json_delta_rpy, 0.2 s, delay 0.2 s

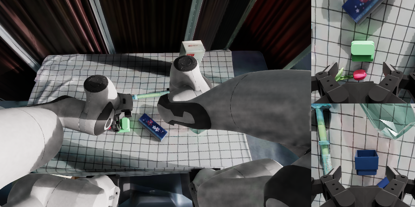R 354 -131 130, 2 -4 -100, -100 -1 -2, 84. L 305 151 118, 1 2 -100, -100 -6 -1, 85. Camera 37 -19 868, 41 -1 -91, -5 -100 -1

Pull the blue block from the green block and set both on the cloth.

{"right": {"position": {"x": 0.4, "y": -0.1, "z": 0.1}}, "left": {"position": {"x": 0.4, "y": 0.1, "z": 0.4}}}
